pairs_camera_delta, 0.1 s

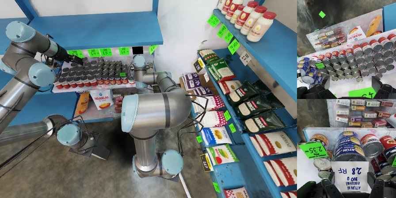R -71 -240 1017, -7 -8 99, -99 9 -7, 71. L -443 -222 758, 10 8 99, -98 -19 11, 88. Camera 1453, 0 -55 -84

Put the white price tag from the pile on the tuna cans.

R: position x=-1 y=-4 z=+7 rotation rx=-0.1 ry=+0.1 rz=-0.1 grip=-10
